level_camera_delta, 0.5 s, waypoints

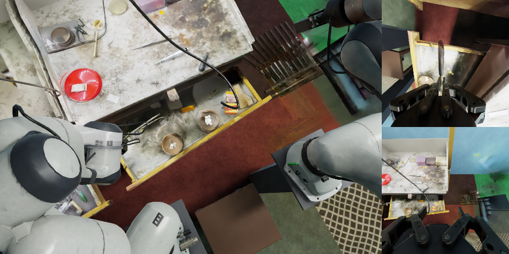R 325 637 470, -19 89 42, 90 -2 44, 88. L -270 1057 223, 23 95 20, -67 1 74, 9. Camera 1021, 0 97 25, 100 0 0

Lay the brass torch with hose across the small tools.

L523382602501510498491
